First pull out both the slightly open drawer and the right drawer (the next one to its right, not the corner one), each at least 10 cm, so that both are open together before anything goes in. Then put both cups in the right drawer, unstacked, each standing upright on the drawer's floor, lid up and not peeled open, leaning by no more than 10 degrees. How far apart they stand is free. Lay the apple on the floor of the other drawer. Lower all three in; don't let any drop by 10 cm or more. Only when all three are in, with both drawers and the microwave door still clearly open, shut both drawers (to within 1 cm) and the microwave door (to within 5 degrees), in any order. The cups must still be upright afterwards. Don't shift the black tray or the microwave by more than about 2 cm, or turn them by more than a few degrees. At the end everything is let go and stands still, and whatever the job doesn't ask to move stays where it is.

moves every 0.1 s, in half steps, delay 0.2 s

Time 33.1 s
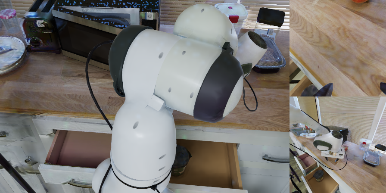C546 R551698431469593518580516559084e510576336

R519490573512502504500
R521492570512502504500
R518492570513502502500
R520490571513502502500
R520492571510502503500
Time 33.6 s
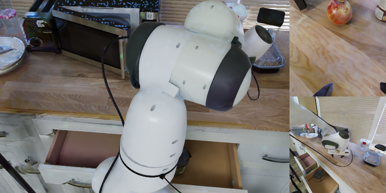C546 R556696449467590528580511559084e517580345

R522490572512502504500
R520490571512502504500
R518492570513502502500
R517494572513502502500
R513494574513502502500
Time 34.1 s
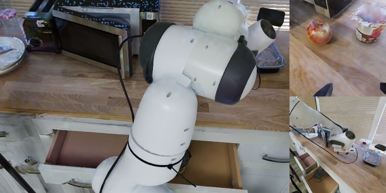C546 R561694466465585538581507558084e522585353

R506500571512502504500
R499504563512502504500
R494506553510500503500
R497504542509502501500
R499500529507502500500
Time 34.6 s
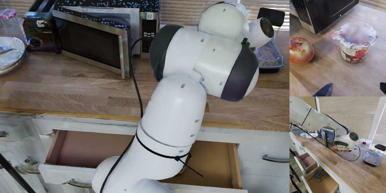C546 R562694483463580548582503557084e527592361

R494504523
R492508519503500500500
R492506519
R494504515504500501500
R493504513
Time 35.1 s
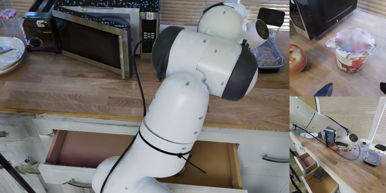C546 R561695490463577552582501557084e529595364

R493504513
R493506513503502500500
R496502512
R498500506
hold
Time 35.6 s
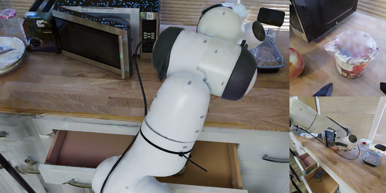C546 R559697493463576554582500557084e529596366

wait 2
R488516521
R471534541
R463546555
R469530549
R480506538
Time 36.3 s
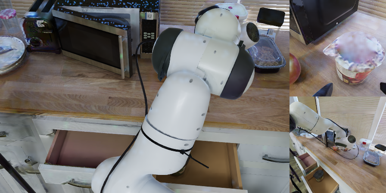C546 R555701498463576554582500557084e529599369

R483494530
R483500527
R491504516
R501502506
R504500498500500500484
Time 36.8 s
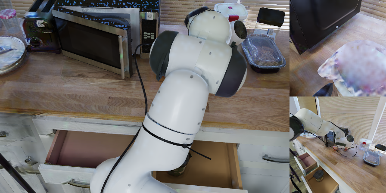C546 R549703507463576554582500557084e528604374

R501498498500500500484
R498498499500500500491
R498496499500500500492
R495464484500500500492
R491430469500500500492
R490432466
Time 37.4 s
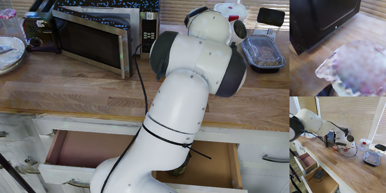C546 R549703507463576554583500556076e528604374

R495462476
R499504494
R500508503
R500498503
R500496503
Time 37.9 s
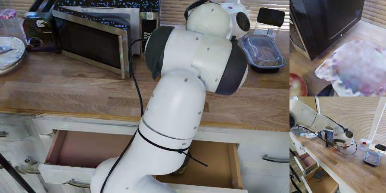C546 R548693502463576554583500556076e525596368

hold
hold
R505502472499504502490
R509502443497506500490
R513500421498508499490
R508496424498508499490
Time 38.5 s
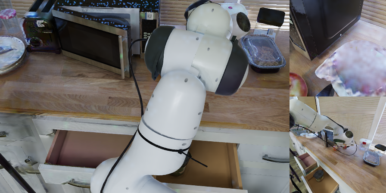C546 R549693499464576554583501555076e525595367

R506502430498508499490
R509504430498508499490
R510502428498508499490
R507498429498508499490
R507500429498508499490
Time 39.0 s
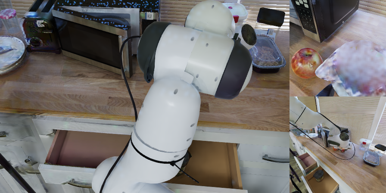C546 R552693480469578555587501549076e521586356

R510502428498508499490
R510502428500508500490
R510502428500508500490
R509502430498508499490
R509502430498508499490
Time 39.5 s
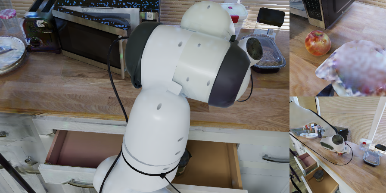C546 R554694462473579555591502542076e516580345

R509500430498508499490
R511502427498508499490
R510502428498508499490
R509502430498508499490
R509502430498508499490
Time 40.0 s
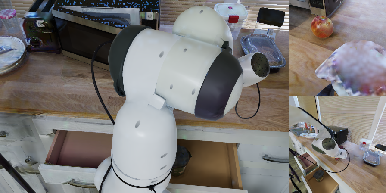C546 R558695444478580555594502535076e509576335

R510502428498508499490
R509502430500508500490
R507502429500508500490
R509502430498506499490
R509500430498506499490
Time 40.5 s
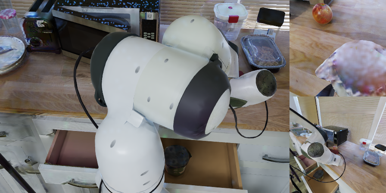C546 R560696426483582555596501528076e502573326

R509502430498508499490
R510502428500508500490
R509502430498506499490
R509502430497508500490
R509502430497508500490
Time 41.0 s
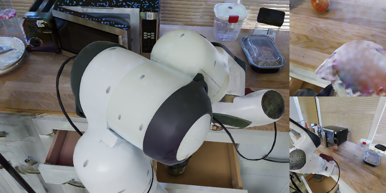C546 R563697407487583555598501521076e495573318

R506514433498508499490
R507526436498508499490
R506536440498508499490
R504550464
R503562485
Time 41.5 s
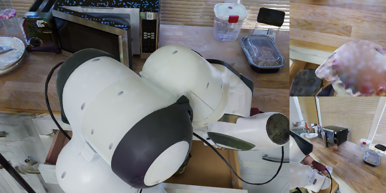C546 R566701390492584553599501514076e491573313

R500576497500504500490
R503576500
R500568503
R502568504503502500490
R503572502501504498490
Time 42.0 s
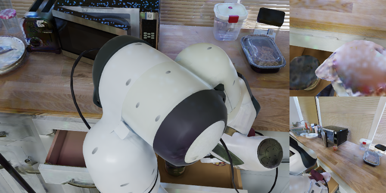C546 R565717386493584553599501511076e504573321

R503572502
R500570503
R499568512501502498490
R497568518
R495554516
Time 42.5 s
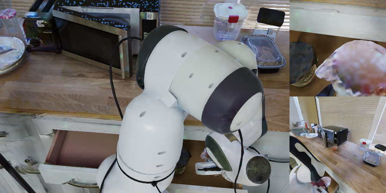C546 R564735386494584554600501509076e520578336

R496542519
R499532522
R498528513
R499522504
R504506501
